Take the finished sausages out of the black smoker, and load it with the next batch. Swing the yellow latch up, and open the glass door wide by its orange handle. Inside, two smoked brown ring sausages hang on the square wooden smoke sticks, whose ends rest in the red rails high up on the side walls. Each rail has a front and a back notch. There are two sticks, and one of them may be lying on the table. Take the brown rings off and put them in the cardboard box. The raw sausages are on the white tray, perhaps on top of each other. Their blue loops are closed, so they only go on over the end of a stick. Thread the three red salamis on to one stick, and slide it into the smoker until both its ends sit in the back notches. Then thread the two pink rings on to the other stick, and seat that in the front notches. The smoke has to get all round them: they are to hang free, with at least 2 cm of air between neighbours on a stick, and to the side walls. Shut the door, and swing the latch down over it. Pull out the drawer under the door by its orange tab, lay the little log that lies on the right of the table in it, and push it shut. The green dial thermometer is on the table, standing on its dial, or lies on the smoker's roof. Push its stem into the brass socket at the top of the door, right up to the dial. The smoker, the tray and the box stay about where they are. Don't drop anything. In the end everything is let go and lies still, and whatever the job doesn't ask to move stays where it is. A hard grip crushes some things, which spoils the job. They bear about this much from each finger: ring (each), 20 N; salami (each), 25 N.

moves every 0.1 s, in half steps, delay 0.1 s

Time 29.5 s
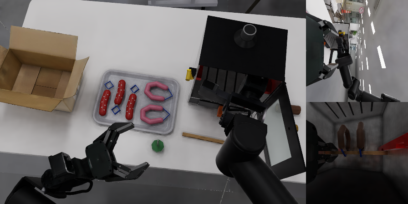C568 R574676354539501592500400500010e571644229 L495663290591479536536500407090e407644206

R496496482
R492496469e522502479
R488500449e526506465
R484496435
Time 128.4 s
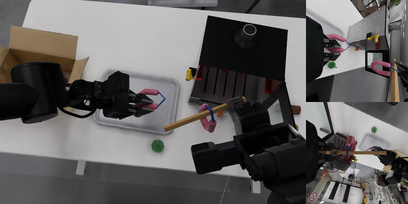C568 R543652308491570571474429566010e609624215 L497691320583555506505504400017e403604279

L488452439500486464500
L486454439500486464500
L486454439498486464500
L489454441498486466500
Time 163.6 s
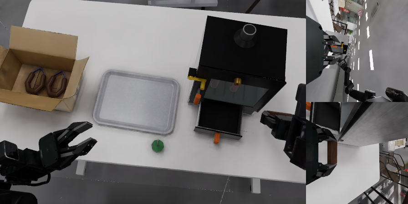C568 R589703318510580559599499484071e604631210 L462671298586465536533486407037e396634241

R438490455502502502490
R460494471
R454498484
R440494491502502500490
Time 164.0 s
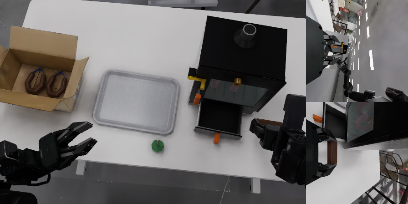C568 R580702312511579560598499483071e602633204 L462671298586465536533486407037e396634241

R420494490
R449498492
R453502508502502502490e467524506
R444504521e452532518
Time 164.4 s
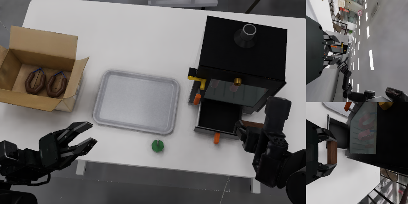C568 R569701311512579561598499482071e597637205 L462671298586465536533486407037e396634241

R424506524500502504490
R454500518
R456508522502502500490
R451516530
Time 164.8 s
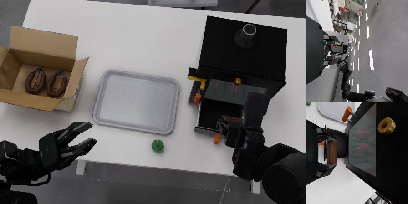C568 R558702314511578561598501481071e590642208 L462671298586465536533486407037e396634241

R437518530
R471524528
R495532523
R504532516
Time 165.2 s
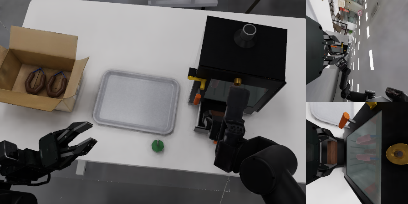C568 R550707320513578562598500480071e581645214 L462671298586465536533486407037e396634241

R501526512
R501518510
R501514506
R499514504
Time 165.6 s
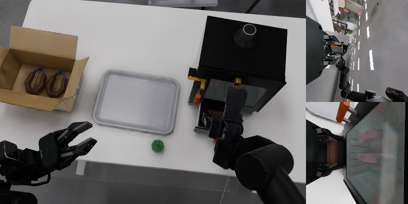C568 R550712322513578561598500480071e580645216 L462671298586465536533486407037e396634241

R500514502
R500514502
R500514504
R500512502
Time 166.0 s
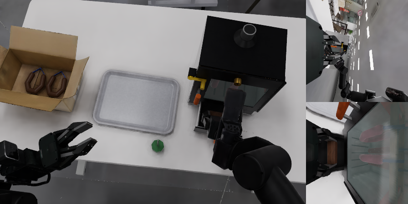C568 R550715323513578561598500480071e579645217 L462671298586465536533486407037e396634241

R500506502500500500514
R500500502500500500509
R498498502502500502506
hold
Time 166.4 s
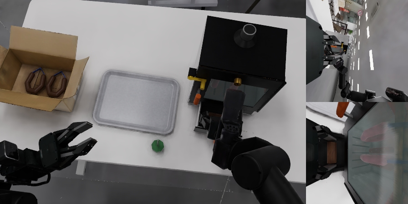C568 R550716323513578561598500480079e578646217 L462671298586465536533486407037e396634241

hold
hold
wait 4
R498458482
R494418465502502498500
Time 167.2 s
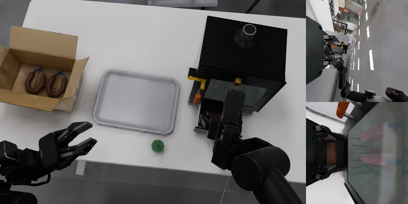C568 R550715322513578562598500480080e579646216 L462671298586465536533486407037e396634241

R490438449512500497483
R484480435516498498483
R482506418512498499488
R488506449506500499500
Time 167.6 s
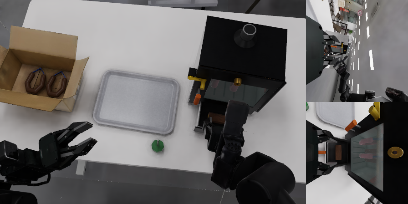C568 R548704312515571568598500479064e583645205 L462671298586465536533486407037e396634241

R492534465504500500492
R495550472510500497493
R489562461504498498495
R495550495e473510493
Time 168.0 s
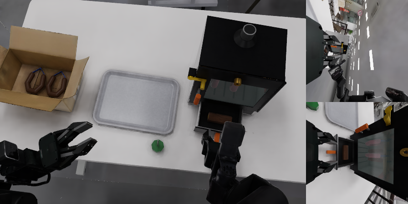C568 R547710305515567573598500479057e582646198 L462671298586465536533486407037e396634241

R505540528e470512518
R515520555
R517504570
R516494561
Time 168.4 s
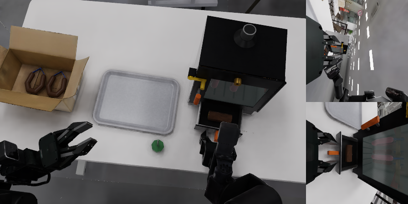C568 R547718310515567572598500480056e578648201 L462671298586465536533486407037e396634241

R513494559
R514500567
R514494561
R512494549
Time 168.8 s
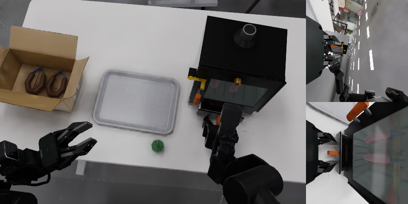C568 R550717322515567573598500480056e576648210 L462671298586465536533486407037e396634241

R509500541
R497468494500500500488
R485438445502498500488
R465454432504494501488
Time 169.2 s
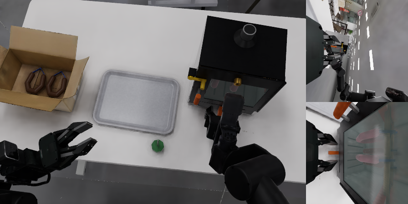C568 R550712325515566573598500480049e576647213 L462671298586465536533486407037e396634241

R452480441504490501493
R445486448504488500500
R470492467504494500500
R468492468504494501500
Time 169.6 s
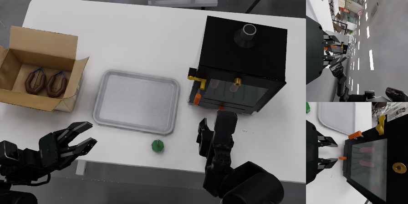C568 R542707314510564576599500486040e580647203 L462671298586465536533486407037e396634241

R457488459504492500500
R443486451504490500500
R464492468502494500500
R466492468502494502500
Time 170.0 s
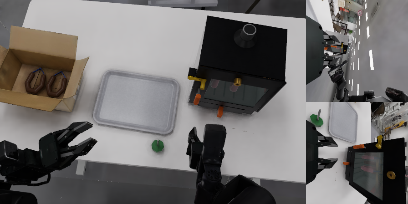C568 R534704308507561579600501491040e580647198 L462671298586465536533486407037e396634241

R457486461506490499500
R443488451506488499500
R466494468502494500500e489502475
R466492468502494502500e487502475
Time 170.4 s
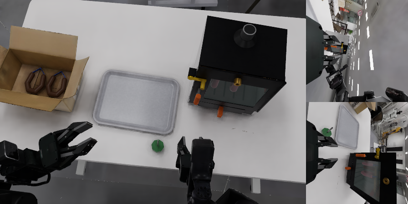C568 R525701300502558581600500498040e580647193 L462671298586465536533486407037e396634241

R455486461504492501500
R441486451504490501500
R464492470502494500500
R464494470502494500500
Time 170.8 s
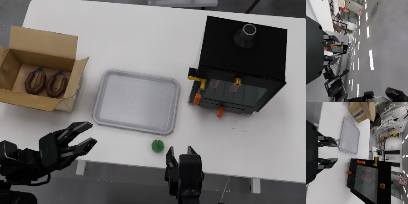C568 R516699292497556583600501503040e578647189 L462671298586465536533486407037e396634241

R457488465506492499500
R448490458504490501500
R462492468502492502500
R475506495502494502500
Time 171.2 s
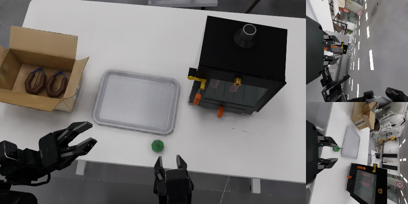C568 R508697286492553584600500509040e577647187 L462671298586465536533486407037e396634241

R483518512502496500500
R490520519504496498500
R490514517
R494514513
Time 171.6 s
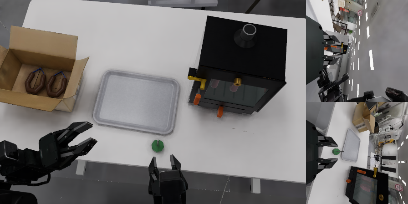C568 R505700287490551585599500512040e575648188 L462671298586465536533486407037e396634241

R493510511502498502500
R493510511
R495512511500498500500
R493510511502496500500
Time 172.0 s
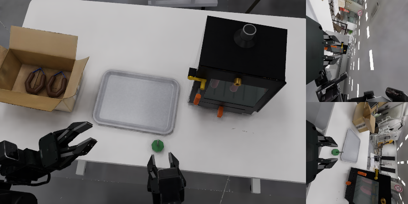C568 R504702289488550586599500513040e574648189 L462671298586465536533486407037e396634241

R495506509
R498504502
hold
hold
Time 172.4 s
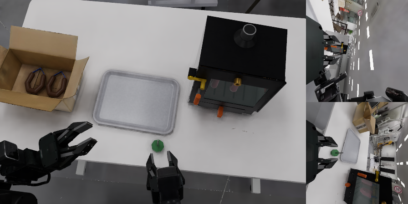C568 R503703290487550586599500515040e573649190 L462671298586465536533486407037e396634241

hold
R497516527500500500490
R495530553500500500490
R499524555500502500493
R498518547
R495520543
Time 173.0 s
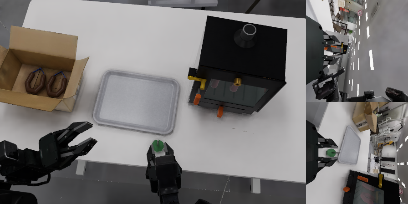C568 R502708298487550586599500515030e569650196 L462671298586465536533486407037e396634241

R499512528500502500470
R501502512500502500470
R500500504500500500482
R502500504500500500495
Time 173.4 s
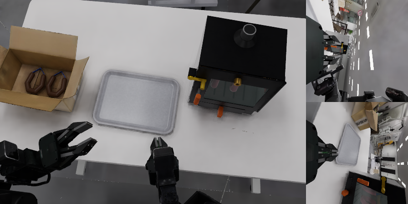C568 R502710302487550586599500515005e567651199 L462671298586465536533486407037e396634241

R502500502500500500495
R502500502500500500495
R500470500497500504495
R500440500491498509495
R500434504495498509495
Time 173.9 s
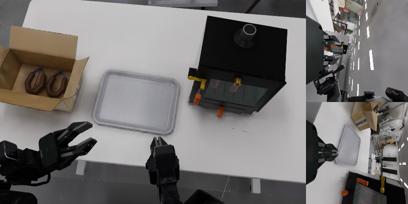C568 R502709302487552585599502515005e567651199 L462671298586465536533486407037e396634241

R509450505488498516495
R513462504477498523495
R524458513477498525495
R526458515479496527495
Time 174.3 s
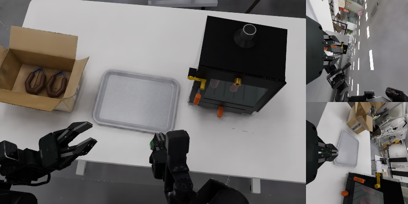C568 R503698302476561576597519515005e574649199 L462671298586465536533486407037e396634241

R530458516479498525495
R528460517479498525495
R529458519479498525495 L530498496495492511500
R530460516477496525495 L558496493491484523500
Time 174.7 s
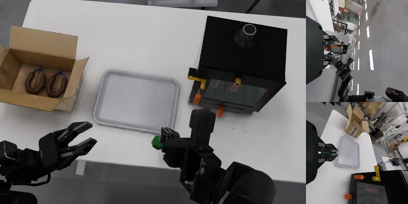C568 R506690303461567563590541513005e579647202 L463671298586466538535486407037e395633241

R531460518477498525495 L571490487490482530500
R533464520477498525495 L575490489488478534500e451444508
R531466518477498525495 L581488488486474536511e450442506
R532466518477498523495 L583482490489474538511e457446507
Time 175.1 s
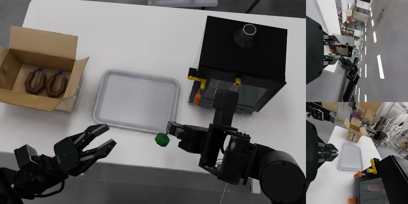C568 R511682305444568548579561506005e582645209 L475672296586485549548485413039e389627243

R530466516477498523495 L581474490492476535514e469456510
R532466518477498525495 L573468491493480527508
R530468516477498523495 L569478489491482523506
R528472515480498519495 L563480490490486519500
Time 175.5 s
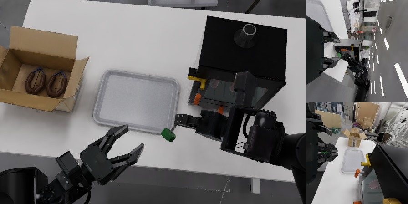C568 R515675307430563534566575495005e585643217 L490670295575511565565494425053e384620245

R518480512488498514495 L547482492494490513500
R515488508489498509495 L538484495497494508500
R510490503491498509495 L536490496497496506500
R510492503493500507495 L532490498499496504500
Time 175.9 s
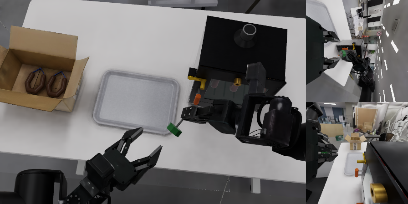C568 R518671309424558527558581488005e588640222 L498669293569522569571497430055e386621247

R506494501493500505495 L526490499498496502500
R506496501495498505495 L520492500498498502500
R504496501 L518492500500498502500
R504496501496498502495 L516494500500498504500
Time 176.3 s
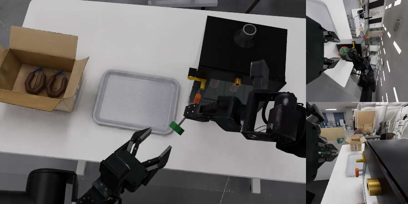C568 R520669309421556524554583485005e589639224 L503668292566525570573498432055e389623249

R504496500495498505495 L518494498498498502500
R506496501 L518494500498498502500
R504498500498500502495 L512496500
L506494501
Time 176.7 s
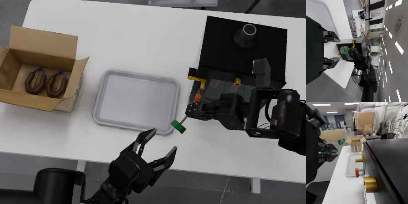C568 R520668310419554522551584483005e589638226 L506668292564528571574500433055e391625250

L502496502
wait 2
L516504518502502498500
L526510531
L525510535502502500500
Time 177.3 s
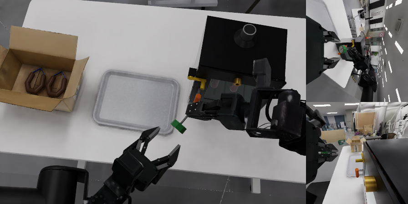C568 R521668310419554522551584483005e589637226 L509668294565527571574500432055e393626251

L522508528502504500500
L513506521
L510504517
L512504515
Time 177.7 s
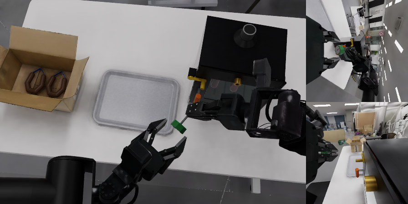C568 R521668310419554522551584483005e589637225 L512670299567526570572500431055e396628253

L512504513
L510506513
L510504513
L509504511
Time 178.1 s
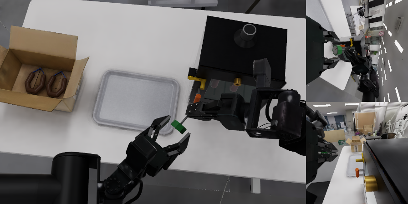C568 R521668310419554522551584483005e589637225 L515670301567526570572500431055e398629254

L509504509
L505504505502500500494
L500502504502500500494
L500500502500500500488
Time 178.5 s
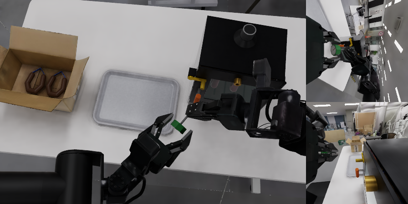C568 R521668310419554522551584483005e589637225 L516671303567526570572500431052e400630255

L500500500500500500488
L500500500500500500488
L500500500500500500488
L498500500500500500488
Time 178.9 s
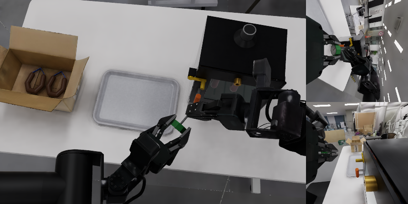C568 R521668310419554522551584483005e589637225 L516671303567526570572500431039e400630255

L498500500500500500494
L500500500500500500494
L500500500500500500494
L500500500500500500504
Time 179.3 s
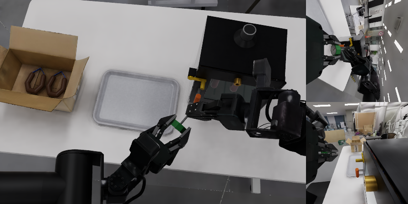C568 R521668310419554522551584483005e589637225 L516671303567526570572500431039e400630255

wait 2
R500500500500500498521
R500500500500500498521
R498500502500500500516
R500500502500500500505
hold
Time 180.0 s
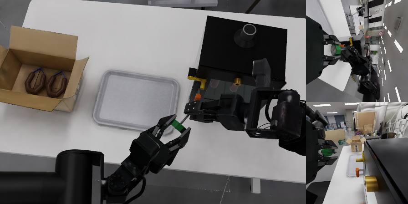C568 R521668310419554522551584482024e589637225 L516671303567526570572500431039e400630255

hold
hold
R526486495
R551472488502500500500
R567466486
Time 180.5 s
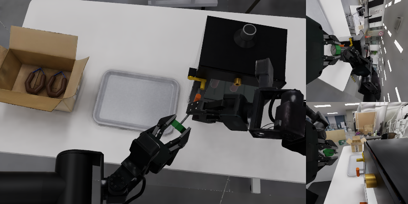C568 R524666309418554522551584483025e591637225 L516671303567526570572500431039e400630255

R539480491
R543500491512504497500
R559508487522504497500
R569510485522506495500
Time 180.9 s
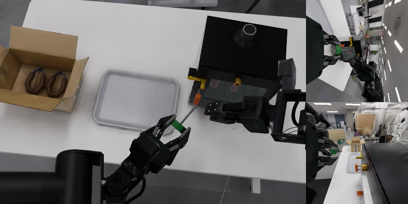C568 R534663307420553526552585488025e597634220 L516671303567526570572500431039e400630255

R565512486522506495500 L520498501496490500500
R567518486526504497500 L540494501490480503500
R559516487522506497500e524490447 L550490494490482503500
R557512487522506497500e531482442 L552488494492482503500
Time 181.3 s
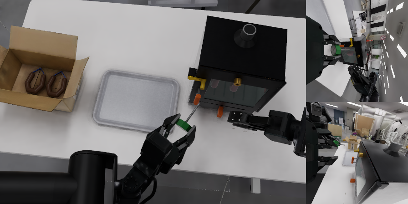C568 R547666305422550539554584501025e599635210 L520671303559530575579500439039e406634256

R566524480525504491500 L552490498490480503500
R556520483522504495500 L550490496492484501500
R554518483522504495500 L548492498492482503500
R563520484524506495500 L550496498489478505500
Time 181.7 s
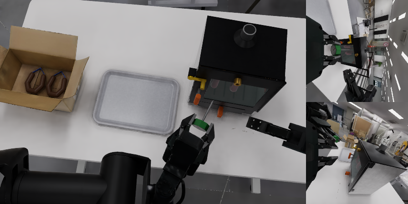C568 R559669302425544550557581515025e603632199 L529669303546536581587499451039e420640257

R556520483520504496500 L548492496490482503500
R552522481518504496500 L546494496492482503500
R553518485520504496500 L540496499492482503500
R548520484516504496500 L540494497492486501500
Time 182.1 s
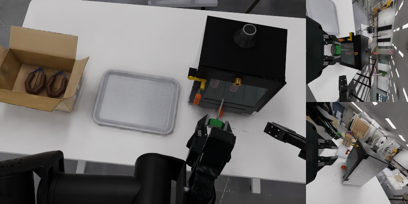C568 R571672300428537559561575526025e605630190 L538668303532543584594499465039e435644257

R539516487512504497500 L530498498494488503500
R521510493506502499500 L518500498496494502500
R508504497 L513500506496496500500
L510502515496492502500e526508483
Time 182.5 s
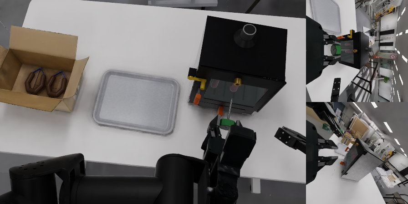C568 R577675299430534562562572531025e605629186 L543667303526546585596499471039e445645255

L512500517498492502500e530508480
L511502511496494500500
L509502511496494500500
L509500511496494500500
